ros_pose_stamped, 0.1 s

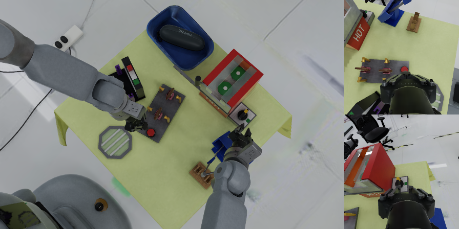R 723 -214 87, 65 25 -72, 6 -96 -27, 22. L 479 16 74, 13 -35 -93, -94 -34 0, 0. Camera 361 -228 1448, 15 16 -98, 72 -69 0
right_pose: {position: {x: 0.7230, y: -0.2136, z: 0.0873}, orientation: {x: -0.928, y: 0.019, z: -0.345, w: 0.141}}
right_gripper: {position: 0.0221}
left_pose: {position: {x: 0.4790, y: 0.0161, z: 0.0738}, orientation: {x: 0.805, y: -0.562, z: 0.155, w: 0.109}}
left_gripper: {position: 0.0000}

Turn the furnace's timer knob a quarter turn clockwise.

right_pose: {position: {x: 0.7269, y: -0.2139, z: 0.0834}, orientation: {x: -0.928, y: 0.019, z: -0.345, w: 0.141}}
right_gripper: {position: 0.0224}
left_pose: {position: {x: 0.4789, y: 0.0164, z: 0.0736}, orientation: {x: 0.805, y: -0.563, z: 0.155, w: 0.109}}
